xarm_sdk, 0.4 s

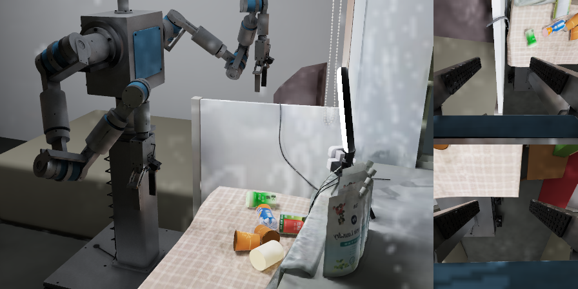R 276 -416 279, -1 0 -100, 1 -100 0, 93. L 409 405 452, -1 1 -100, -1 -100 -1, 93. Camera 943 -1618 964, -32 88 -34, 94 34 0
right.set_servo_cartesian([276.3, -415.5, 278.7, -180.0, 0.8, 0.6])
right.set_gripper_position(844)
left.set_servo_cartesian([408.6, 405.3, 451.6, -179.7, 0.5, -0.4])
left.set_gripper_position(843)

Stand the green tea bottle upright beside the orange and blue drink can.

right.set_servo_cartesian([275.3, -414.3, 277.9, -180.0, 0.8, 0.6])
left.set_servo_cartesian([438.3, 368.2, 446.2, -185.5, -0.5, 1.6])
